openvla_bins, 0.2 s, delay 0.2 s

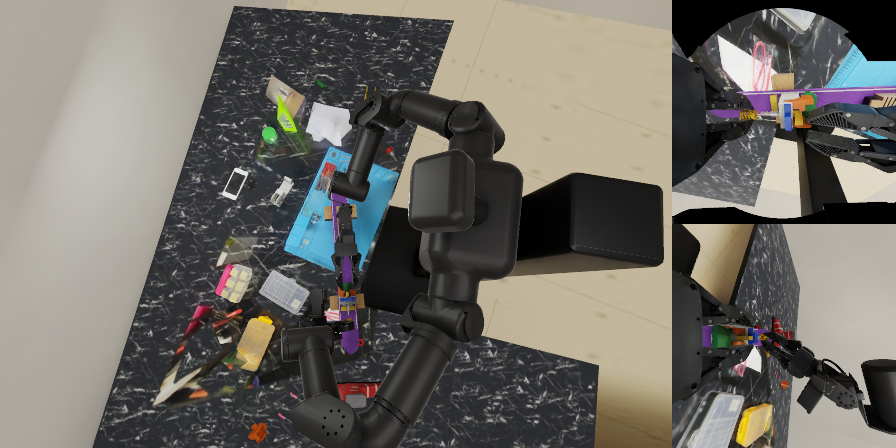R 35 211 1107, 6 99 8, -100 6 -1, 34. L 42 339 1114, 50 12 86, 87 -15 -48, 19. Camera 1259, 0 -19 -98

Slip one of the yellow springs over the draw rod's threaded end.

129 131 129 127 128 128 56 128 128 128 128 128 128 29
